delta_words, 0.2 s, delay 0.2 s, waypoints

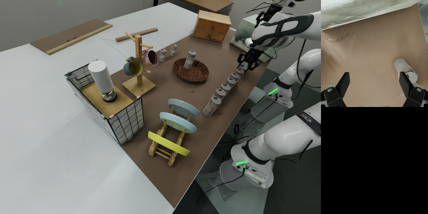R 820 376 1060, 0 100 0, 43 0 -91, 87. L 637 517 740, -1 100 0, -56 0 83, 57. Camera 619, 9 81 58, 99 -11 0

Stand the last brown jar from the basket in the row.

R away 1 tipaway 0 close 1 L right 4 up 4 away 5 tipaway 1 ccw 1 tipright 1 close 40
